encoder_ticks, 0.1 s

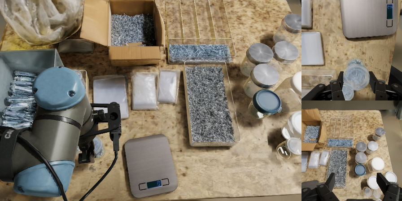R joints -72 -54 -110 -79 83 16, 375 -356 436, 49 1 -87, 0 -100 -1, 88. L joints -96 -71 -139 -59 92 79, 285 138 111, -1 0 -100, -100 -7 1, 56. Camera 82 4 747, 46 -5 -88, -6 -100 2
1227,1433,796,1153,2992,2230,88,953,1235,464,1376,3089,2952,56

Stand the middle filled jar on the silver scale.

1227,1433,796,1153,2992,2230,88,950,1235,465,1377,3090,2949,16
